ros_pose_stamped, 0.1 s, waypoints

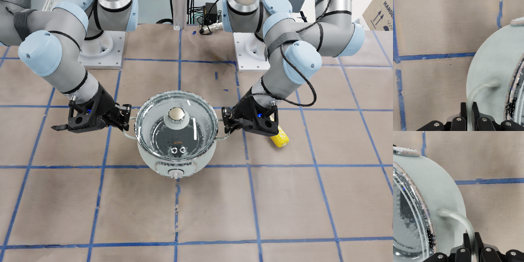R 486 -164 154, 0 34 -94, -2 -94 -34, 9. L 495 146 154, 0 -34 -94, -3 -94 34, 9. Camera 867 0 804, -49 6 -87, 3 100 6
right_pose: {position: {x: 0.4860, y: -0.1641, z: 0.1537}, orientation: {x: -0.985, y: 0.010, z: 0.001, w: 0.172}}
right_gripper: {position: 0.0092}
left_pose: {position: {x: 0.4948, y: 0.1458, z: 0.1545}, orientation: {x: 0.985, y: -0.014, z: 0.000, w: 0.171}}
left_gripper: {position: 0.0093}

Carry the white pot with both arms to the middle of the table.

right_pose: {position: {x: 0.4565, y: -0.1525, z: 0.1244}, orientation: {x: -0.985, y: 0.010, z: 0.001, w: 0.173}}
right_gripper: {position: 0.0003}
left_pose: {position: {x: 0.4654, y: 0.1564, z: 0.1248}, orientation: {x: 0.985, y: -0.013, z: -0.001, w: 0.173}}
left_gripper: {position: 0.0000}
